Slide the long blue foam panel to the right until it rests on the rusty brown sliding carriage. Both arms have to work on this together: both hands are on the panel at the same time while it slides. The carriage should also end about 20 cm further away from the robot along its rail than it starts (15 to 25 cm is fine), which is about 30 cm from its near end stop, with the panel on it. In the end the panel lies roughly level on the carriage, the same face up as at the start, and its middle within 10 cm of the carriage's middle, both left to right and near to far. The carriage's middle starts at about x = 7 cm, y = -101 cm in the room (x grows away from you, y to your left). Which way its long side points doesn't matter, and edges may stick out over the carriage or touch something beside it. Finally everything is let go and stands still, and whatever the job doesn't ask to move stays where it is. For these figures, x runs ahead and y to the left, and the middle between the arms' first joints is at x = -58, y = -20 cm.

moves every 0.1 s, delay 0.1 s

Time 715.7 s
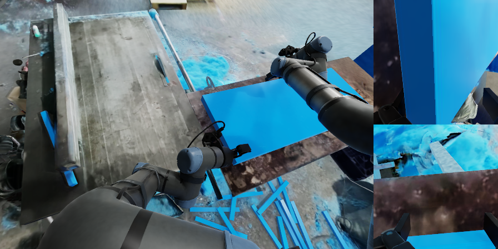C559 R645673432491595530596500527087 L577666314579554527551416518088

R516501506 L516499506
R516500506503500501500 L516499506
R517500506503500501500 L517499506
R517500506503500501500 L517500506
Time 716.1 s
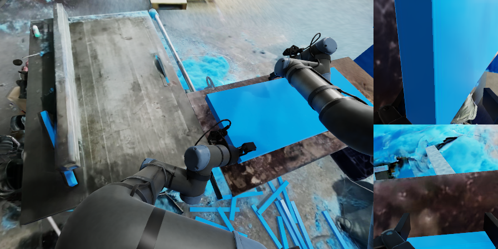C559 R650673435490594533596501527087 L582666316579554527551416518088

R517500507503500500500 L517499506
R516500506502500500500 L516499506
R515500506503500501500 L516499506
R516500506503500501500 L516500506
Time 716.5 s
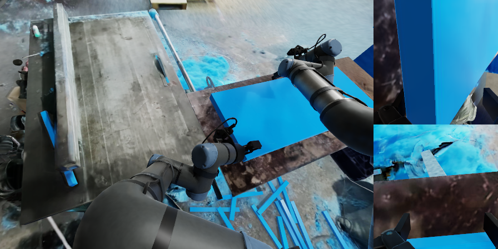C559 R656673437490592537596500527087 L588666318579554527551416518088

R516501506503500501500 L516500506
R517500506503500501500 L516499506
R516500506503501501500 L516499506
R516500507503501501500 L516499506
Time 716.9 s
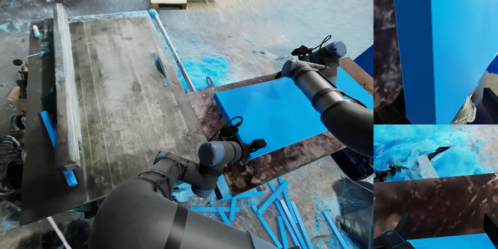C559 R662673439488591540596500527087 L593666320579554527551416518088

R516500507503500501500 L516500506500501500500
R516500506503500501500 L516499506
R514500505 L514499505
R512501504502500500500 L513499504
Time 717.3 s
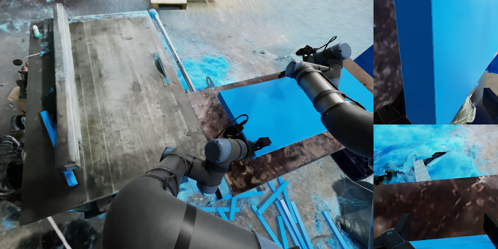C559 R667672441488589544596500527087 L599666322580554527552416517088

R509501503 L509499504
R507501502502500500500 L508499503
R504499503 L500499501
R501499504 L494500498
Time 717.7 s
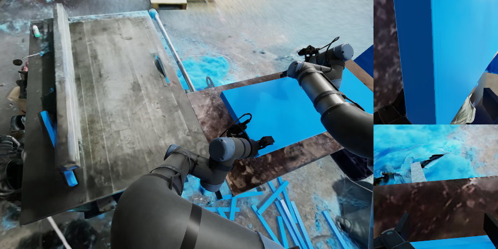C559 R669672442488588545596500527087 L601666323580554527552416517088

R499495505 L488501496
R498491505 L487497496
R498491504 L490496498
R499490502 L491493498
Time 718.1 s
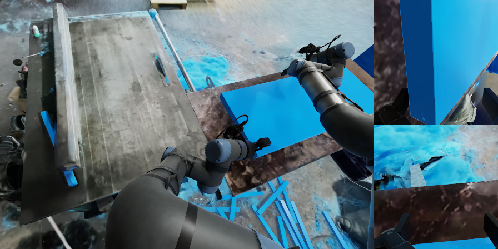C559 R669670444488588545596500527087 L597667321580555526552416518088

R500488501 L490492498
R500484499 L490487497
R501479499 L492484498
R501478499 L494482498
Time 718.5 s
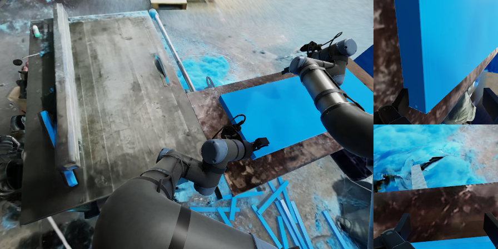C559 R669666444487588545596500527087 L594664320580554527552416517088

R501480498 L495482499
R501480498 L495483499
R501485499 L497489500
R501493499 L498494500
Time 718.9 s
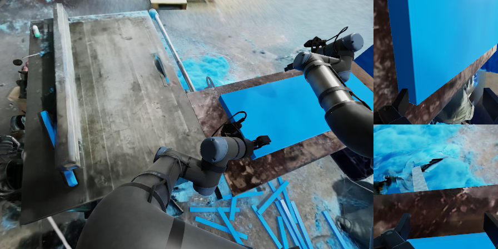C559 R669660443487588545596500527087 L592659319580554527552416517088

R501497500 L500498500
R501497500
R501497500
R501497500 L500498501
R500497500
R500498500
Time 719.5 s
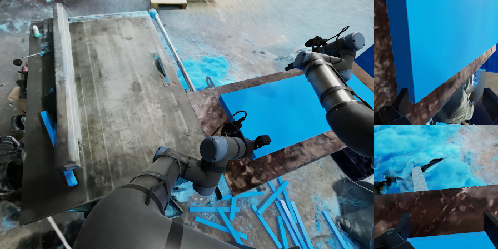C559 R669660443488588545596500527087 L592659319580554527552416517088

hold
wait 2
R502501498
R509501490498500499500
R519501477497500498500
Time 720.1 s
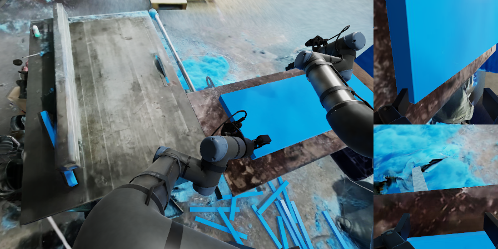C559 R670660442488588545596500527087 L592658319580554527551416517088

R530501463495500497500
R537502449494500496500
R541503437492500495500
R543504423491499495500
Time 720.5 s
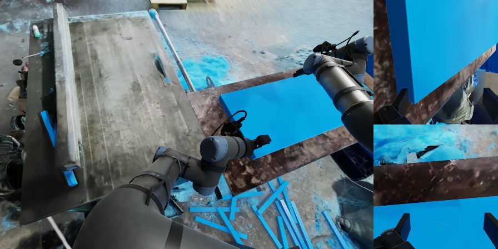C559 R682661426492592538596498527087 L592658320580554527551416517088

R543504413490499495500
R541505402489499495500
R536506394488499495500
R530507388488498496500
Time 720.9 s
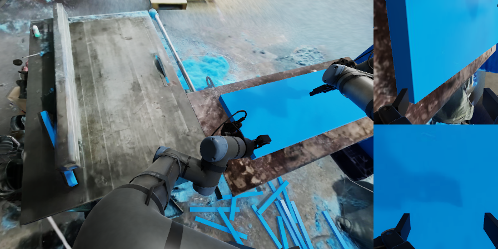C559 R696663391497597525596496529087 L592658320580554527551416517088

R524508386489497497500
R517509386489497497500
R510509391489498498500
R504509398490498499500
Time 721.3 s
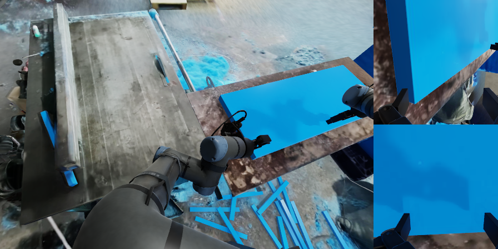C559 R702666350500599511594497533087 L592658320580554527551416517088

R500509409491498500500
R498508424493498500500
R497506444495499499500
R498504465497499500500
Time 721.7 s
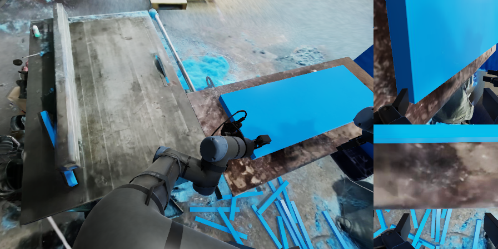C559 R702669322500600501594500535087 L592658320580554527551416517088

R499502484
R501500496
hold
hold
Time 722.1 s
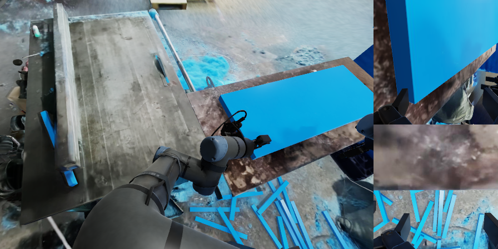C559 R701669318499600500593501535087 L592658320580554527551416517088

hold
R500506500 L494499498
R500512500 L489498495
R500518500 L485497493
R500519499 L485497493
R500519499 L485497494
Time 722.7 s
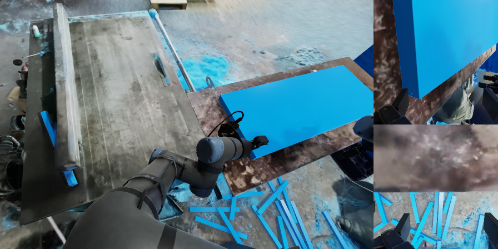C559 R701674318500600500593500535087 L588657318580554527552416517088

R500519499 L484497494
R499519499 L485497494
R499519498 L485497493
R499517498 L487498494
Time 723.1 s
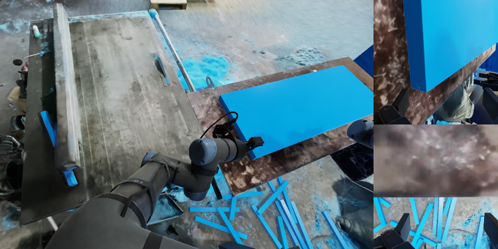C559 R701679318500600500593500535087 L582656316580554527552416517088

R500516499 L488498494
R499514503 L487498495
R497515506 L486497494
R496510508 L486497494
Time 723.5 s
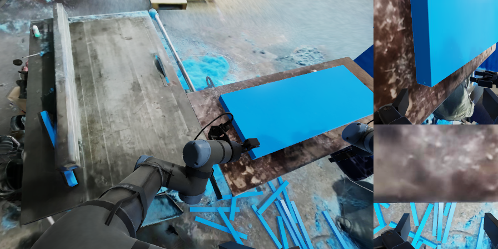C559 R701684318499600500593500536087 L577655314580554527551416517088

R497505508 L488498494
R498501507 L489498495
R497502505 L489498495
R497502506 L489498495
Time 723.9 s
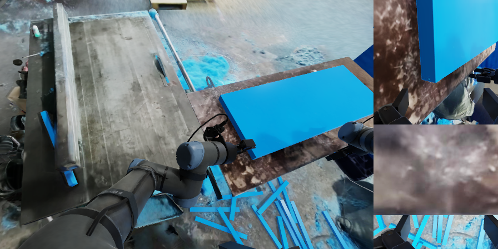C559 R700685321500600500593500535087 L573654313580554527551416517088

R497502506 L489498495
R496502510 L489498495
R495501512 L488497495
R494501514 L488497494
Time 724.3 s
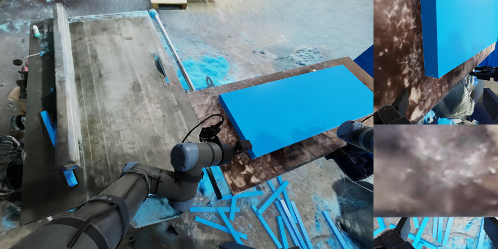C559 R700685323500600500594500535087 L569654311580554527551416517088

R493501514 L488497495
R493501515 L489498494
R493501515 L488498495
R493501515 L488497494
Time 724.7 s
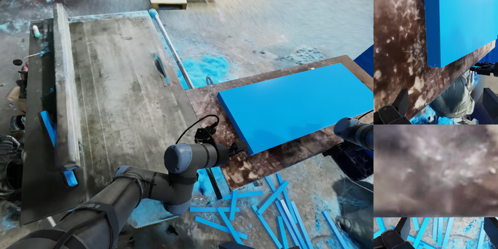C559 R698685327500600500594500535087 L565653309580554527551416517088

R493501515 L488496495
R494501515 L489496495
R494501515 L489497495
R493501515 L488497494
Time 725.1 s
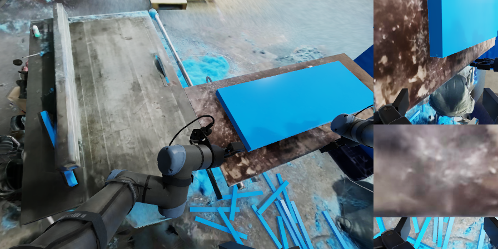C559 R696685331500600500594501535087 L561651308580554527551416517088

R493501514 L488496494
R493501514 L488496495
R493502515 L489496495
R493502515 L489496495
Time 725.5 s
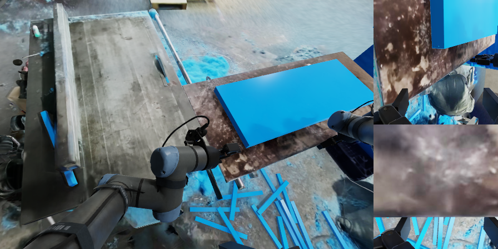C559 R695685336500600500594500535087 L556650306580554527551416517088

R493502515 L489495495
R493501515 L489495495
R494501514 L489495495
R494501515 L489495495
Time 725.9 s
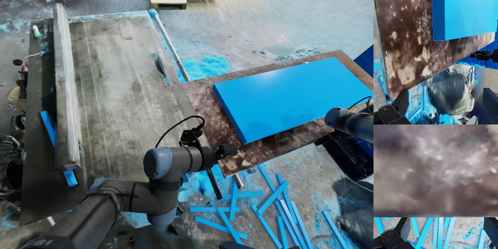C559 R693685340500600500594500535087 L552648305580554527551416517088

R493501515 L489495495
R493501515 L489495495
R493501515 L489494495
R494501515 L489494495
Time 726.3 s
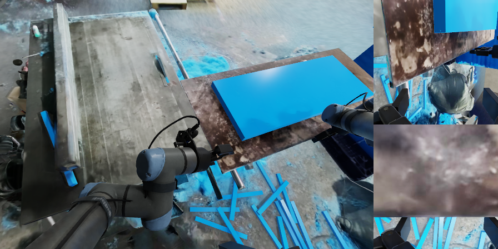C559 R691685345500600500594500535087 L548646303580554527551416517088

R493502515 L490494495
R493502515 L490494495
R493502514 L490493495
R493501514 L490493495
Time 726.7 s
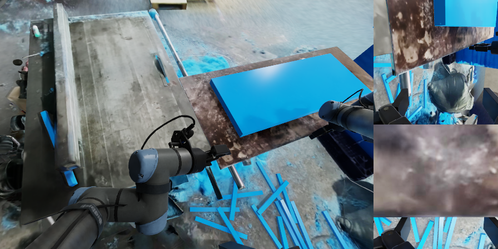C559 R690685349500600500594500535087 L544643302580554527551416517088

R493501514 L490493495
R493501514 L490493495
R493502515 L490492495
R493502515 L491492496
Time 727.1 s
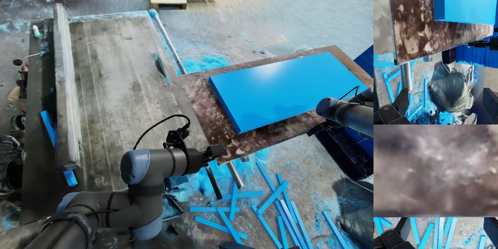C559 R688685354500600500594500535087 L541640300580554527551416517088

R493502515 L491492496
R493501514 L492492496
R493501514 L492491496
R493501514 L492491496
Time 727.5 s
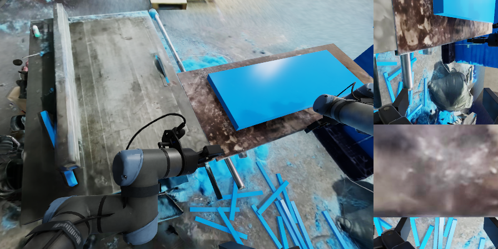C559 R686685358500600500594500535087 L538637299580554527551416517088

R493502515 L491491496
R493502515 L492491496
R493502515 L492490496
R493501514 L493490496
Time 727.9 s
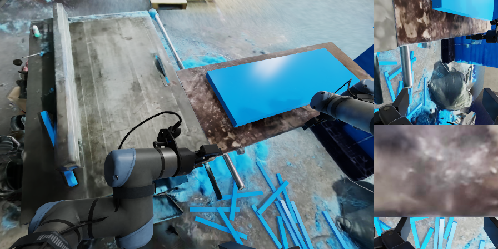C559 R685685363500600500594500535087 L534634298580554527552416517088

R493501514 L493490496
R493501514 L494490497
R493502515 L493490497
R496498507 L493489497
